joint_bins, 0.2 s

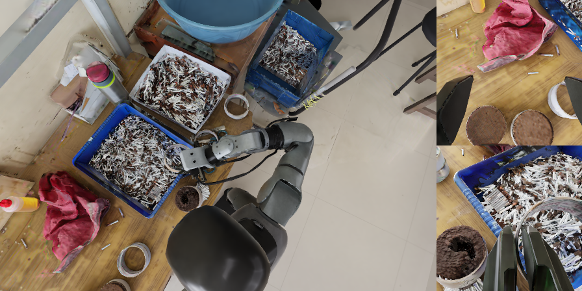R joints -28 -67 8 -46 68 46 12, 239 -50 123, 43 75 -50, 87 -49 1, 6. L joints 18 80 72 3 -27 60 -84, 214 364 205, 71 -34 -62, -39 -92 4, 82. Camera 92 -36 794, 16 -20 -97, -75 -66 1

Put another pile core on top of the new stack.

106 140 144 128 134 142 118 0 128 128 128 128 128 128 128 255
